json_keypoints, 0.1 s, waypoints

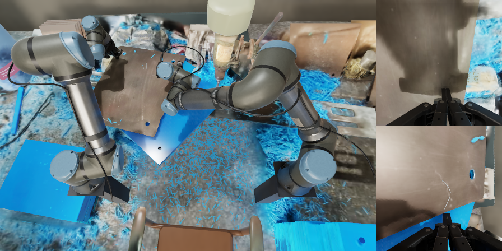R 592 56 38, 61 -16 -77, 75 -20 63, 1. L 736 455 27, 23 -6 -97, 25 97 0, 1. Camera -228 -15 1005, 45 2 -89, 1 -100 -2
{"right": {"points": [518.4, 75.8, 131.1, 584.2, 58.6, 31.7, 599.5, 54.4, 44.7]}, "left": {"points": [707.8, 462.2, 143.4, 738.5, 464.7, 27.0, 733.3, 444.8, 27.0]}}

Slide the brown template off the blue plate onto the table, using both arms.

{"right": {"points": [527.6, 80.3, 130.9, 593.5, 64.4, 31.4, 608.6, 60.8, 44.0]}, "left": {"points": [707.5, 469.0, 143.9, 737.7, 472.5, 27.4, 733.1, 453.1, 27.3]}}
